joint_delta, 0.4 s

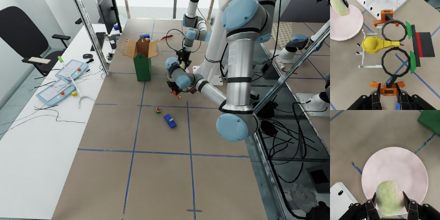R joints 9 -56 110 -92 90 39, 241 -21 83, 12 12 -98, 70 -71 0, 65. L joints -42 -88 -124 -100 -129 75, 322 371 161, -14 -15 -98, -70 71 -1, 39. Camera 388 1115 996, 1 -56 -83, -100 -3 1

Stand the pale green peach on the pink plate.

R500498493509500500459 L500500500500500500461
